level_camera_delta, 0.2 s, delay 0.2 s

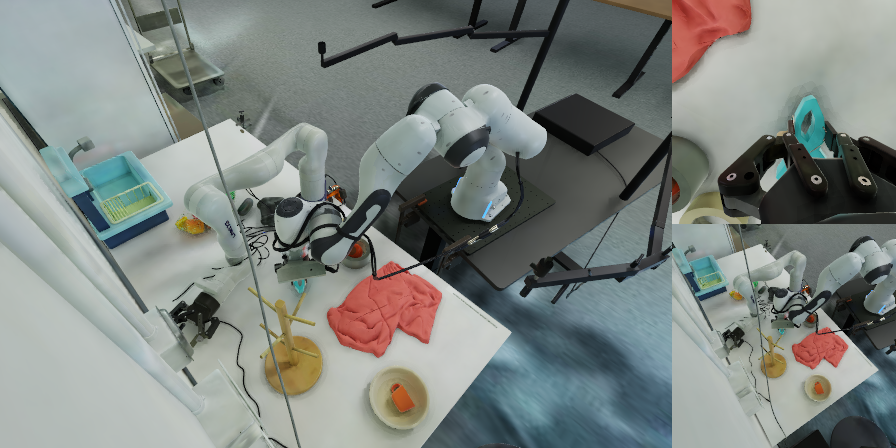R -120 1017 638, -1 100 0, -98 -1 -19, 40. Camera 1049, 0 76 65, 100 0 0

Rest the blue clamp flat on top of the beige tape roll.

R529436547500500499460
